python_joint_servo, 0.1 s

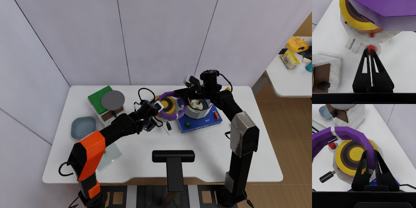R joints 19 114 -110 29 44 -29, 421 -63 240, 31 85 -43, 94 -34 -1, 12. L joints -48 101 -91 35 17 12, 329 59 174, 59 -26 -76, -68 -67 -30, 4. Camera -81 49 943, 53 -2 -85, -1 -100 2
right.servo_j([0.327, 1.993, -1.917, 0.513, 0.767, -0.503])
right.gripper.move(0.012)
left.servo_j([-0.839, 1.760, -1.587, 0.618, 0.303, 0.208])
left.gripper.move(0.004)

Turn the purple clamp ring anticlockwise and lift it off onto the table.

right.servo_j([0.295, 1.842, -1.683, 0.440, 0.774, -0.510])
right.gripper.move(0.000)
left.servo_j([-0.899, 1.690, -1.445, 0.428, 0.410, 0.334])
left.gripper.move(0.007)
